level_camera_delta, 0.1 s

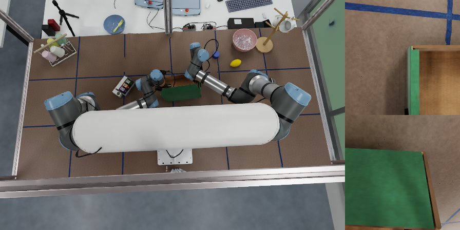R 202 1543 613, 17 70 -69, 98 -13 12, 10. L -72 1603 594, 15 99 1, 98 -15 9, 10. Camera 1628, -1 97 23, 100 1 0

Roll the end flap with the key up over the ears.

R500500500500500500524 L500500500500500500490
